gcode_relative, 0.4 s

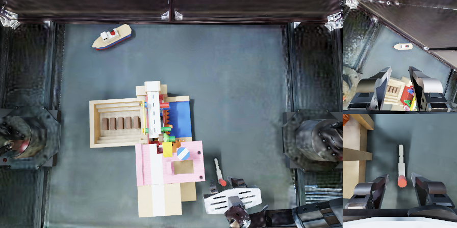R -136 -161 51, 24 5 -97, 18 -98 -1, 44. L 196 361 394, 44 -24 -86, 39 -81 43, 32. Camera 0 1 699, 12 0 -99, 1 -100 0

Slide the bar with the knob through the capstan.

T1 G91 G1 X0.9 Y0.6 Z-3.3 A0.0 B0.0 C0.0 S45.4
T2 G91 G1 X0.0 Y-0.4 Z-0.3 A0.0 B0.1 C0.0 S32.4
